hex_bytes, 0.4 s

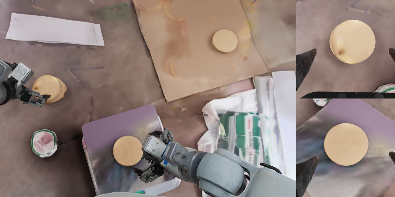R -20 1024 169, -58 76 29, 45 0 89, 101. L -335 1083 373, 27 88 38, 82 0 -57, 101. Camera 1192, 0 96 30, 100 0 0

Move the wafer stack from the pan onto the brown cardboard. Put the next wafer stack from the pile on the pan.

8247767F3800800800011800800800800800800000
